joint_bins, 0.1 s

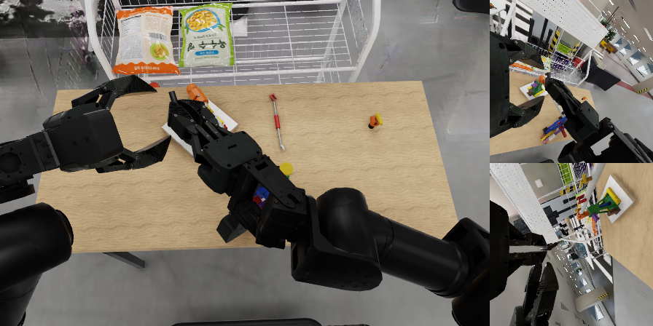R joints -32 -32 57 -129 107 -12 45, 473 108 336, 79 60 -13, -51 75 41, 8. L joints -15 33 -8 -147 -32 54 -84, 452 129 345, 58 -57 -59, -80 -24 -55, 68. Camera 157 10 846, 38 -2 -92, -3 -100 0

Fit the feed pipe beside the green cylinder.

128 128 128 128 128 128 128 0 128 128 128 128 128 128 128 186
